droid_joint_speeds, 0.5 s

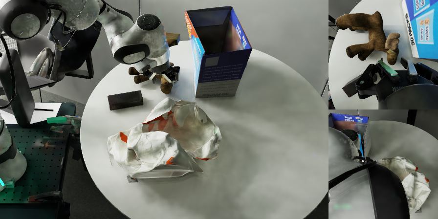R joints 29 19 2 -125 14 157 121, 524 327 57, 14 21 -97, 97 -24 9, 66. Camera 548 -777 1179, -1 65 -76, 100 3 1

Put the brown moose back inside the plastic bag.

[0.00, 0.07, 0.01, 0.03, 0.02, 0.03, -0.03, 0.25]
